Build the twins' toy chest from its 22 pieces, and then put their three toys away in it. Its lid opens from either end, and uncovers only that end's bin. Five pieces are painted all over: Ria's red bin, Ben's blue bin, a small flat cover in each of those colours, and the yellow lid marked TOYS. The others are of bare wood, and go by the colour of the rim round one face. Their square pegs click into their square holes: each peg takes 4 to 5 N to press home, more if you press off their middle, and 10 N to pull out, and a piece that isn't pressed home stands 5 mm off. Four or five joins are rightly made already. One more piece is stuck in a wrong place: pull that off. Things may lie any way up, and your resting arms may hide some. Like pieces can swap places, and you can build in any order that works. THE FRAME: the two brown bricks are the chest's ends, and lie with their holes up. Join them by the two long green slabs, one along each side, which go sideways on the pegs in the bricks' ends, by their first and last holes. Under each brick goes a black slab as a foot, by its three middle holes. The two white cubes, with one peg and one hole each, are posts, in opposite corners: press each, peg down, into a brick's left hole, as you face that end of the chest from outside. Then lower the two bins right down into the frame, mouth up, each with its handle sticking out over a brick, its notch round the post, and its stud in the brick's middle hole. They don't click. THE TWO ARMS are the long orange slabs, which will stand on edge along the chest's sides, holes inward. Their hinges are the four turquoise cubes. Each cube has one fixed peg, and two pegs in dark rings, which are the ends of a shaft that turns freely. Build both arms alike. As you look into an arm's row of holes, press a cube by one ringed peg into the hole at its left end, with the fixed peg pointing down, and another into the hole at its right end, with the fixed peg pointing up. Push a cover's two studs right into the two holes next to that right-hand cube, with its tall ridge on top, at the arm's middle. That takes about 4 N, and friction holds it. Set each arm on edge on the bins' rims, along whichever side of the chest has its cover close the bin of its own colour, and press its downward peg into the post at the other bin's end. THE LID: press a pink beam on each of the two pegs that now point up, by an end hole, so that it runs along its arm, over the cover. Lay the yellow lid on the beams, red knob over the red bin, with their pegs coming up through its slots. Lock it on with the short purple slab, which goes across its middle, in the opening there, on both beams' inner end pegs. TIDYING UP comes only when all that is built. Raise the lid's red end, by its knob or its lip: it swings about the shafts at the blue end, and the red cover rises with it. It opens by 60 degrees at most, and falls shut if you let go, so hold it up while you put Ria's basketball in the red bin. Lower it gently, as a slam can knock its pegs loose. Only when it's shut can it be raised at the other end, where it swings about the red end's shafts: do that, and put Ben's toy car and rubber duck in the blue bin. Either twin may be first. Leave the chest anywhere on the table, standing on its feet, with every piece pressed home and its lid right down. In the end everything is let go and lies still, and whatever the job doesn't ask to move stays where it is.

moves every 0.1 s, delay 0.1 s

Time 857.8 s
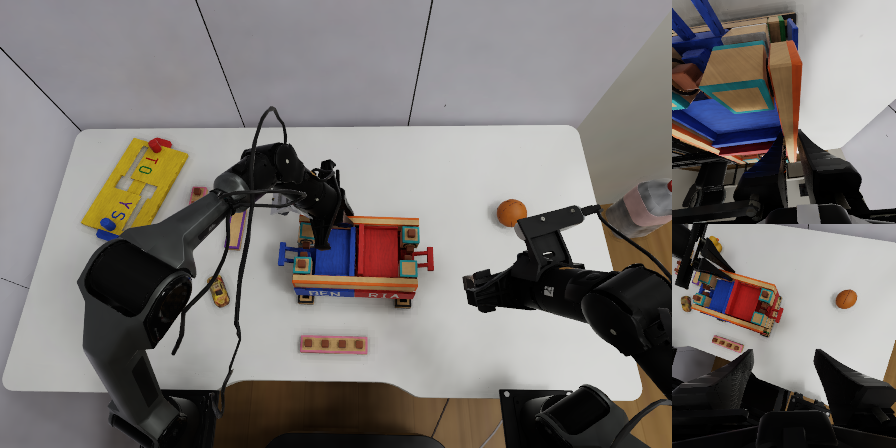C567 R552658295473588538595517527082 L498686332550587498507498600015

L499503500
L499502500
L499502500
L499502500
L499502500
L499502500
L499502500
L499502500
L499502500
L499502500
L499502500
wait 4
L496502500
L492502501
L492502501
L493501501
L493501501
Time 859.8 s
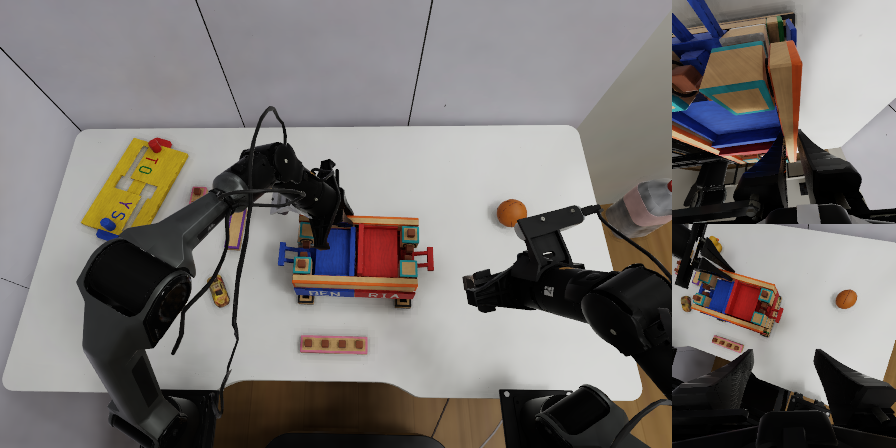C567 R552658295473588538595517527082 L498686333550586498507498600015

L493502500
L493501500
L493500500
L493500500
L494499500
L494497500
L494495500
L494492501
L495490501
L499491501
L504492501
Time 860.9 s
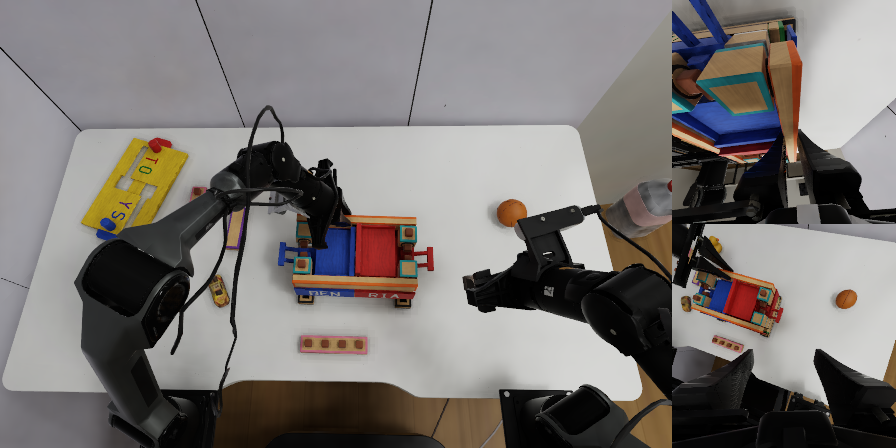C567 R552658295473588538595517527082 L497686333550587498507499600015

L506492501500501500490
L508493500
L508494500
L507494500
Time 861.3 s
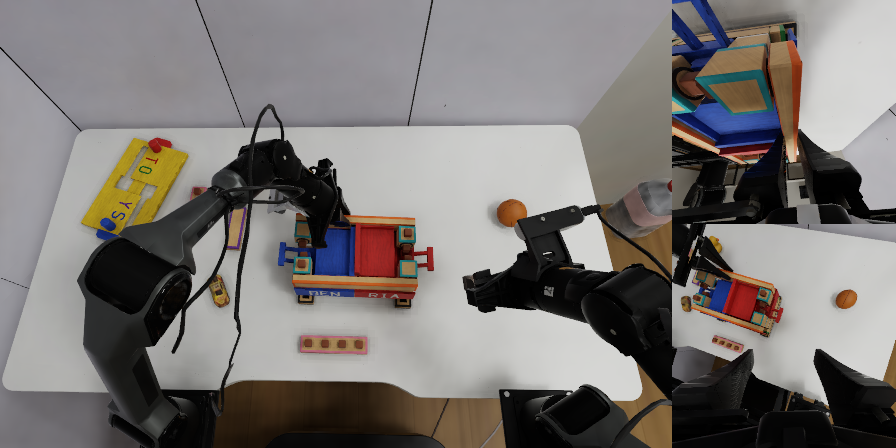C567 R552658295473588538595517527082 L497686333548587496507500600015

L506495499
L506495499
L506495500
L506495500
L506495500
L506495500
L506495500
L505495500
L504495500
L503495500
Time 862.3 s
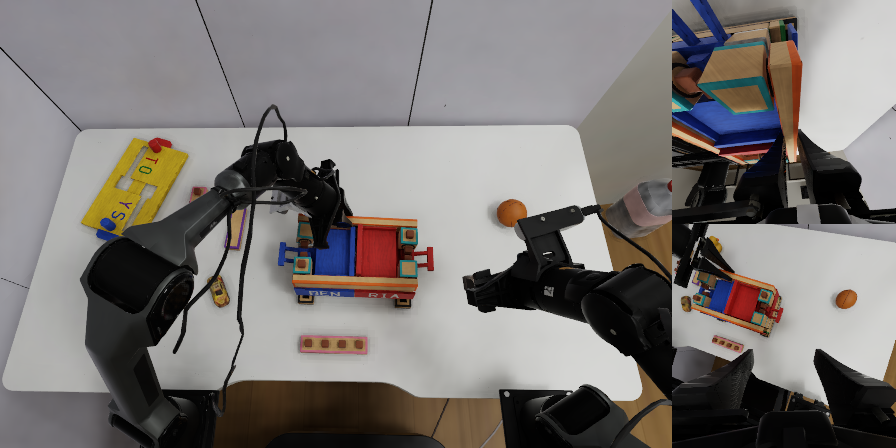C567 R552658295473588538595517527082 L498686332548587496508500600015

L502495501
L501495501
L501495501
L501495501
L501495501
L501495501
L501496501
L501496501
L501496501
L501496500
L501496500
L501497501
L501497501
L500497500
L500497500
L500497500
L500498500
L501499500
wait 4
L500500500
L500500501
L500501501
L500502501
L500502501
L500503501
L500504500
L500505501
L500505501
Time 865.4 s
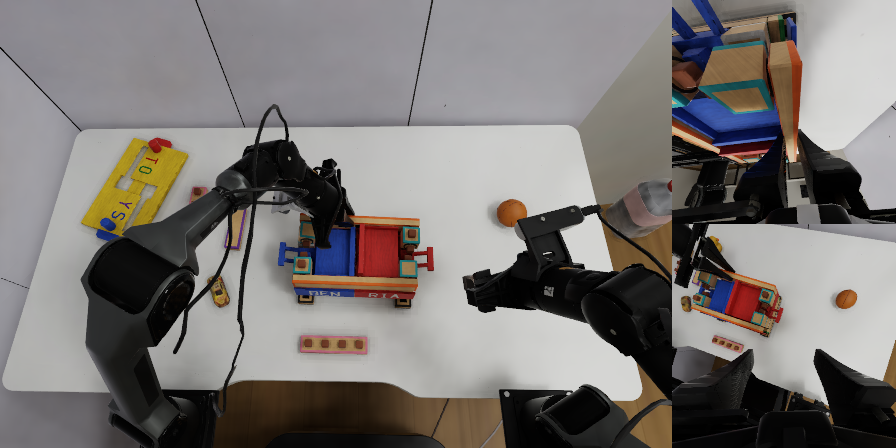C567 R552658295473588538595517527082 L499686333549587496508500600015

L499505500
L499505500
L499505501
L498505500
L498505500
L498505500
L498505500
L498505501
L498504501
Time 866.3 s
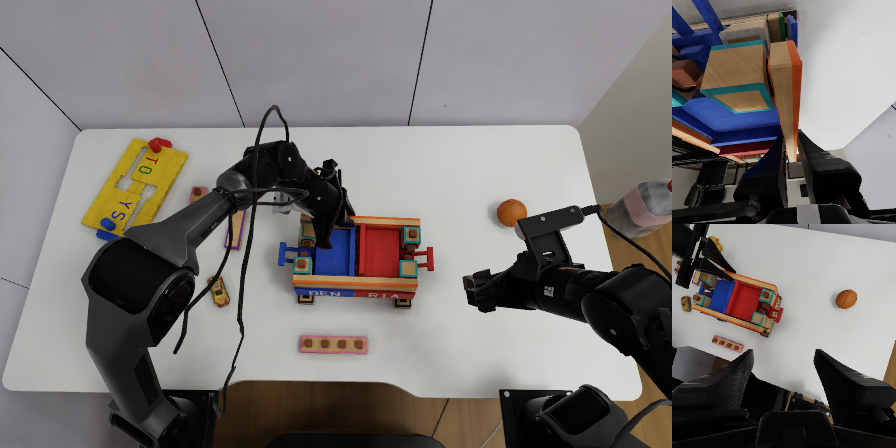C567 R552658295473588538595517527082 L499686332549587497508500600015

L499502501
L499502501
L499502501
L499502501
L499502501
L499502501
L499502501
L499502501
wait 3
L493500501500499500490
L487500503
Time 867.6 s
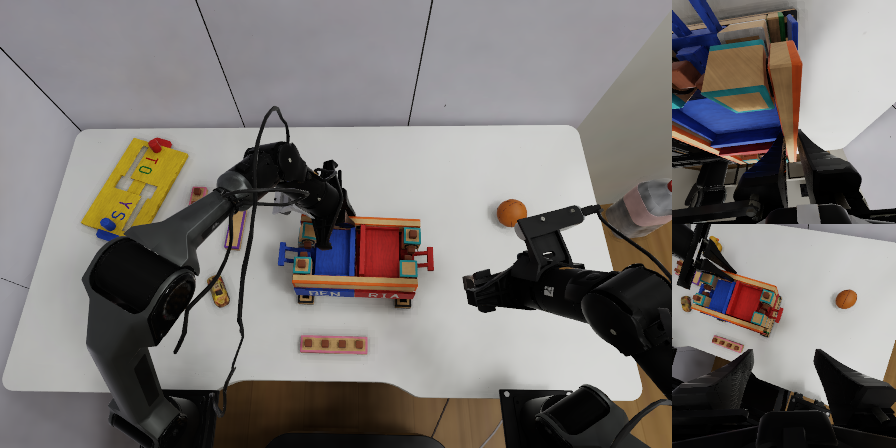C567 R552658295473588538595517527082 L499687332549587497508499600015

L488499502
L489499502
L491500501
L492501501
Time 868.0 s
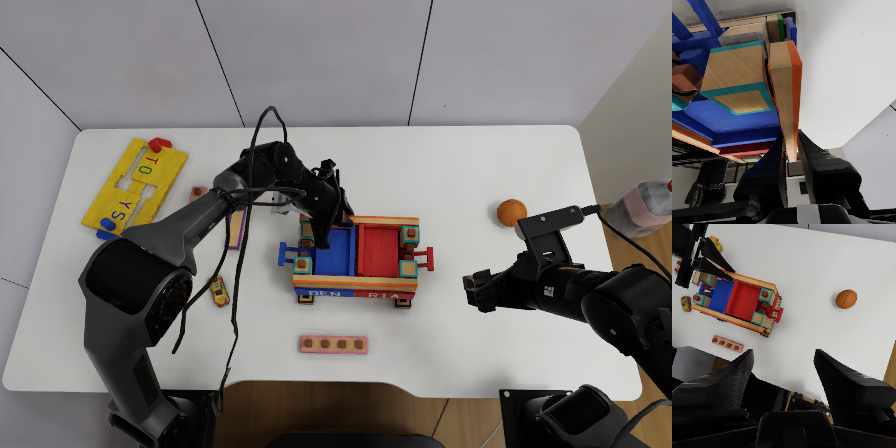C567 R552658295473588538595517527082 L498686333550586497507499600015

L492500501
L492500501
L492499501
L492498501
L492496501
L492494501
L492492500
L493490500
L497491500
L501492500
L505492500
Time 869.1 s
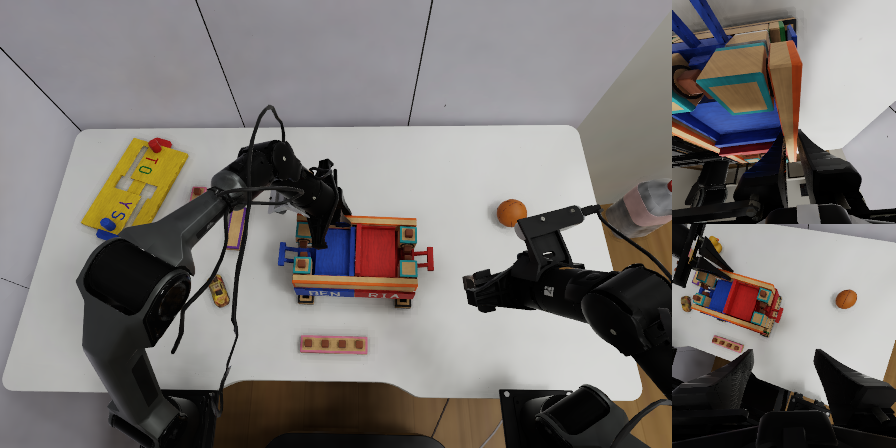C567 R552658295473588538595517527082 L497686333549587497508500600015

L507492500
L506494500
L507496496
L506497496
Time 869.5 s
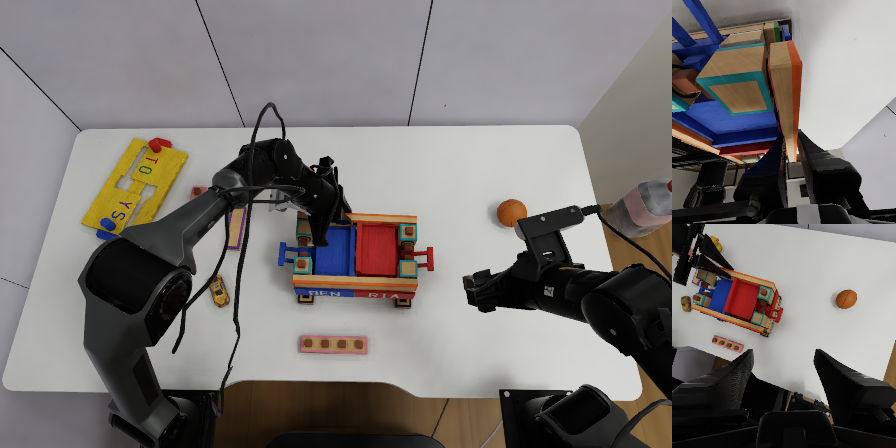C567 R552658295473588538595517527082 L498686334549587498508499600015

L505497497
L503497497
L503497497
L503497497
L503497497
L503497497
L503497497
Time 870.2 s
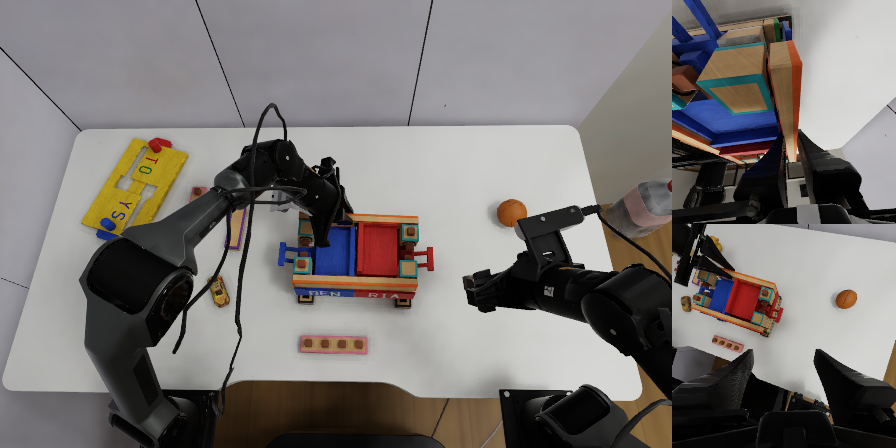C567 R552658295473588538595517527082 L498686333549587498507498600015

L502497498
L501497499
L501497499
L501498499
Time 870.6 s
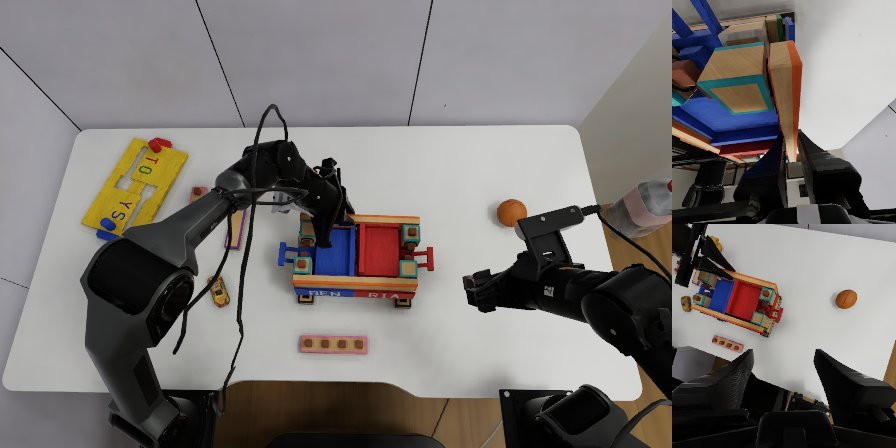C567 R552658295473588538595517527082 L499686333549587498507499600015

L500498499
L500497499
L500497499
L500497499
L500497499
L500497499
L500498499
L500498500
L501498501
L501498501
L501498501
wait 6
L497499499
L495498499
L495499499
L495500499
L495500499
L496500499
L496500499
L496500499
L496500499
L496500499
L497500499
L498500499
hold
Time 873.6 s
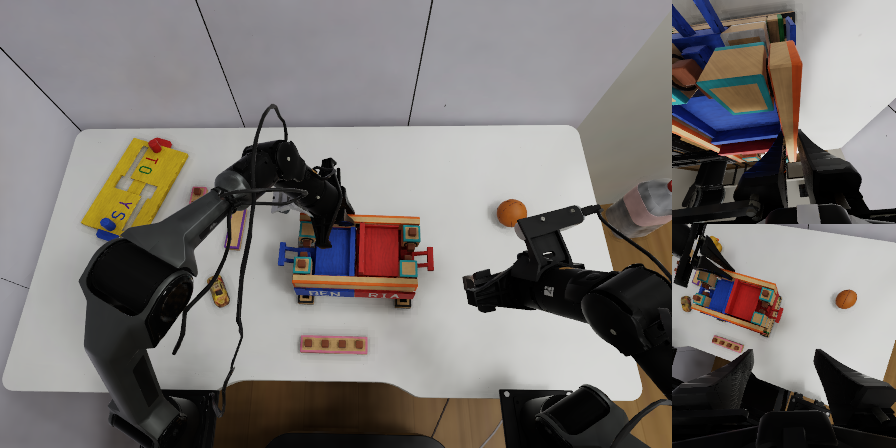C567 R552658295473588538595517527082 L499685333549587497507499600015

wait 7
L499500501
L498500500
L498501500
hold
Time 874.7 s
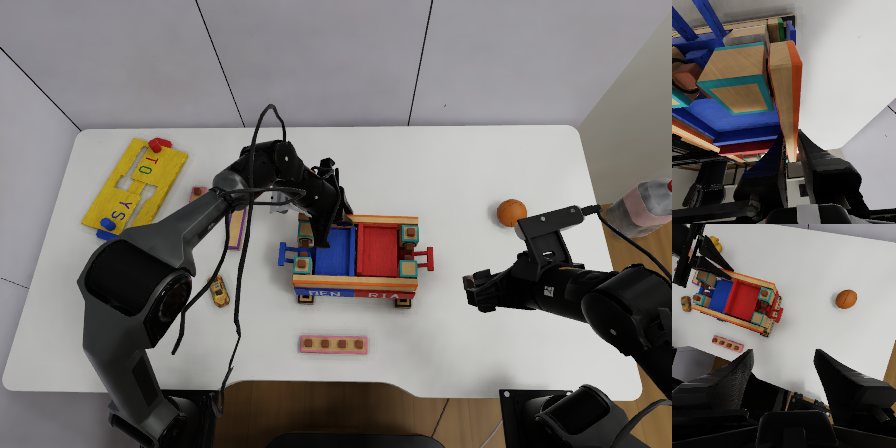C567 R552658295473588538595517527082 L498685333549587497507499600015

L500501500
L500502501
L501502501
L501503501
L500503501
L500504501
L500505500
L500505500
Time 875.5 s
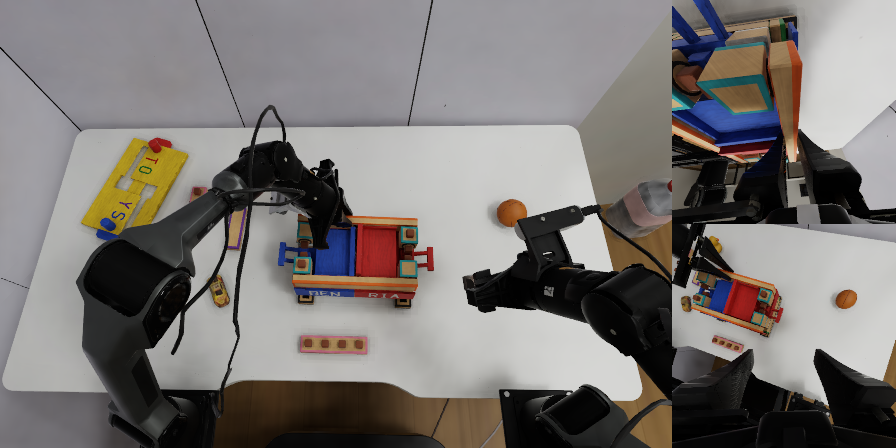C567 R552658295473588538595517527082 L498686332549587497507499600015

L500505501
L500505501
L500504501
L500504501
L500504501
L500504500
L500504501
L501504501
L501504500
L500504500
L500504500
L501504500
L501504500
L500504500
L500504500
L500504500
L500504500
L500504500
L500503500
L500503500
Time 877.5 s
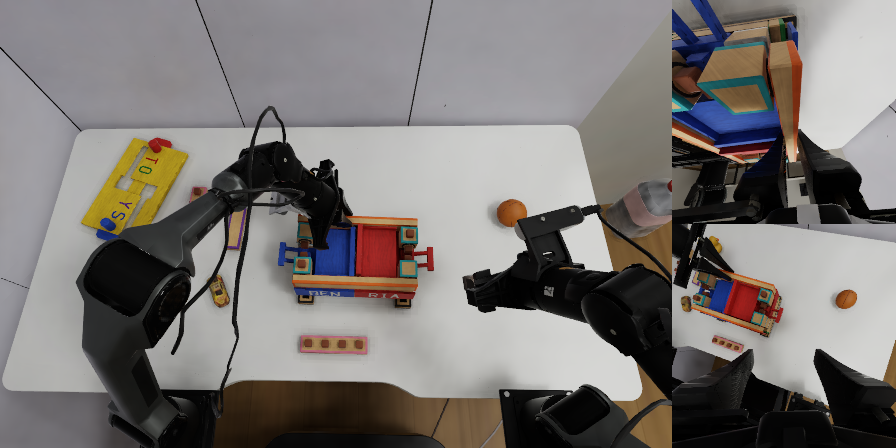C567 R552658295473588538595517527082 L498686332550587497507499600015

L500503500
L500503500
L500503500
L500503500
L500503501
L497503501
L493503501
L494503501
L494502501
L495502500
L495503500
L495502500
L495501500
L495501500
L495500500
L495498500
L495496500
L495493500
L495491501
L498492500
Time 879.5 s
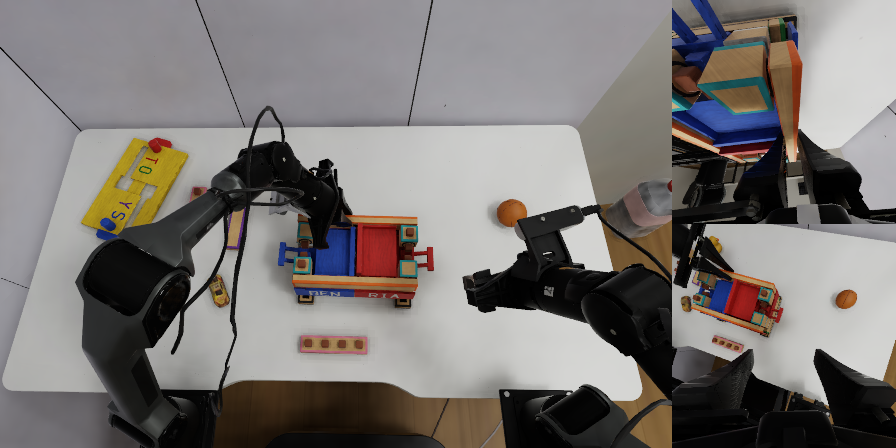C567 R552658295473588538595517527082 L498686333550586497506499600015

L502492500
L503492500
L503493500
L504494499
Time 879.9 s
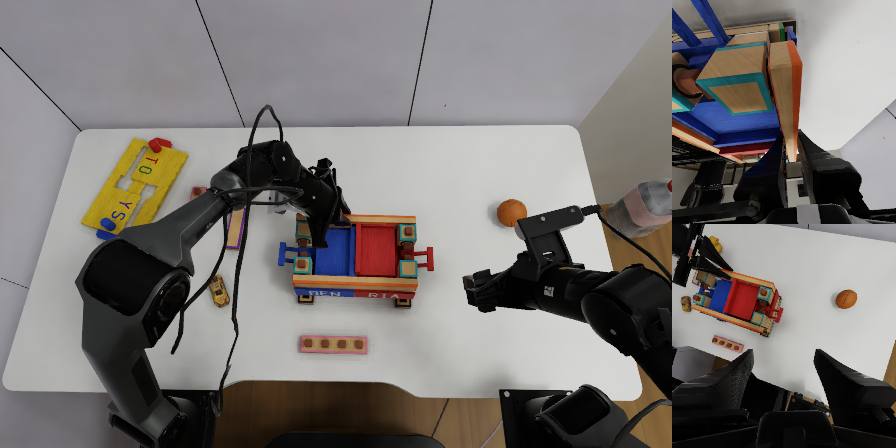C567 R552658295473588538595517527082 L497686333549587498506499600015

L504495498
L504496499
L504496499
L503496499
L503495499
L503495499
L503495498
L503495499
L503495499
L503495499
L503495499
L503495499
L503495500
L503495500
L503495500
L503495500
L503495500
L502496500
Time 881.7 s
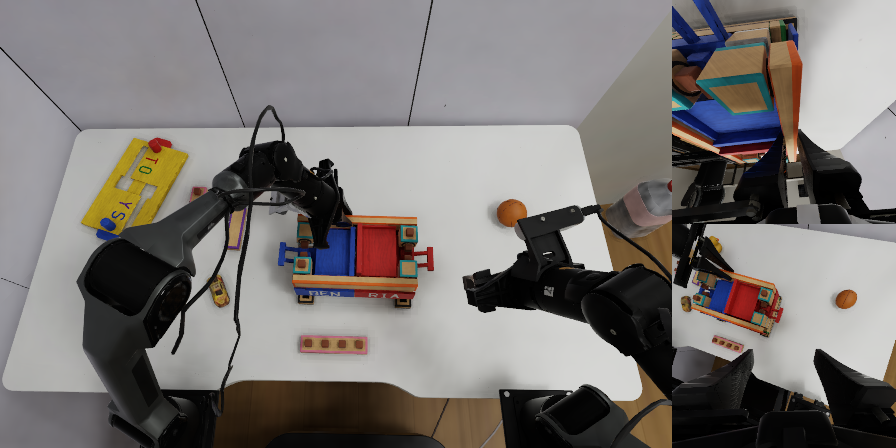C567 R552658295473588538595517527082 L498686333549587497506500600015

L500497500
L500498500
L500498500
L500498500
L500498500
L500498500
L500498500
L499498501
L500498500
L498499501
L497500501
L497501501
L497501501
L497502501
L497503501
L497503501
L497504501
L497505501
L497506500
L497506500
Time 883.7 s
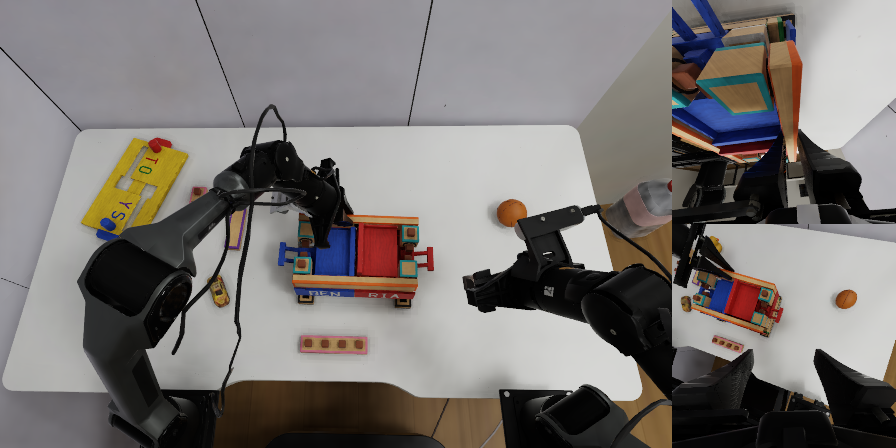C567 R552658295473588538595517527082 L498686333549587498507499600015

L497505500
L497505500
L497505500
L497505500
L497505500
L497505500
L498504500
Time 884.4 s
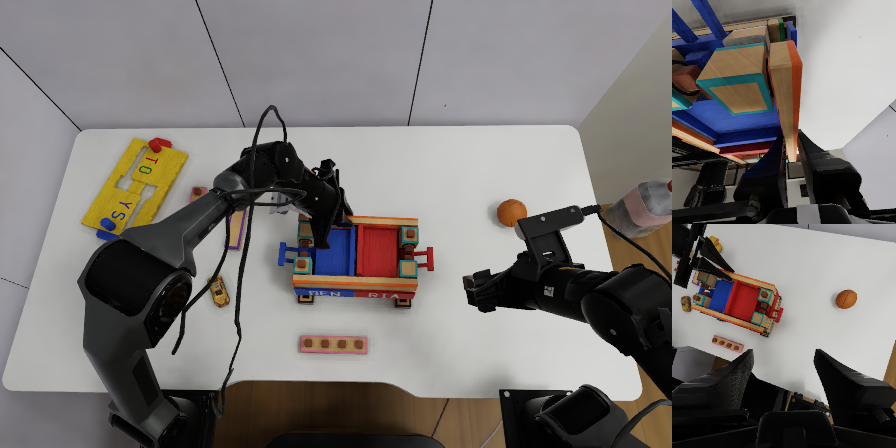C567 R552658295473588538595517527082 L498686332549587497508499600015

L499503500
L499503500
hold
hold
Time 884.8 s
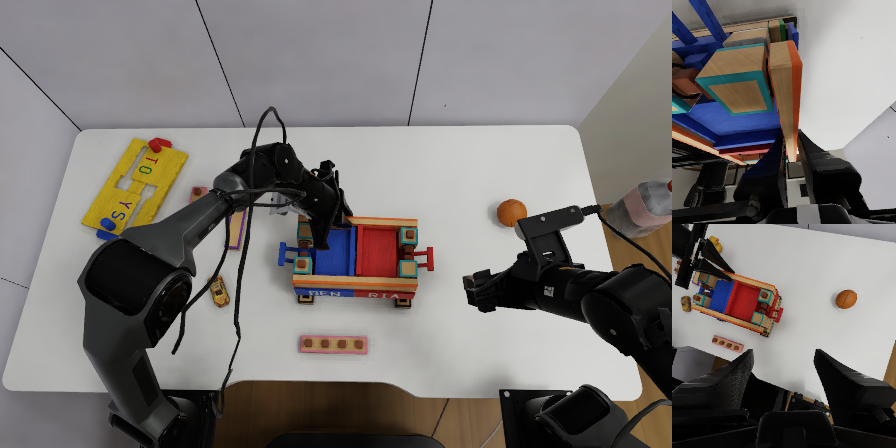C567 R552658295473588538595517527082 L498687332549587497507499600015

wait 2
L497509499498500500490
L494518497497500501490
L493524495496501503490
L493530494495501504490
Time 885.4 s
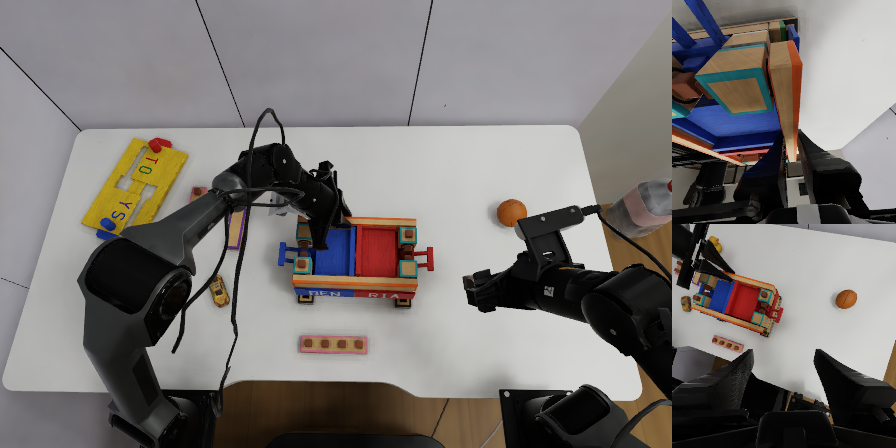C567 R552658295473588538595517527082 L497688333550586497507500600015

L492533492494502505490
L490539490494502507490
L490540490494502507490
L489542490494502508490
